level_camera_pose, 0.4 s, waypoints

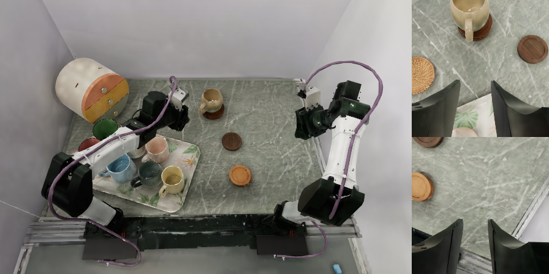R 363 711 460, -27 82 50, 89 1 47, 32. L -60 763 551, 57 44 69, 77 -1 -63, 40. Camera 958, 3 86 51, 100 -4 0
R591678365473582550589501547032 L485691388557544569577499437040

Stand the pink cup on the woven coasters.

L475695374548561563580498440033
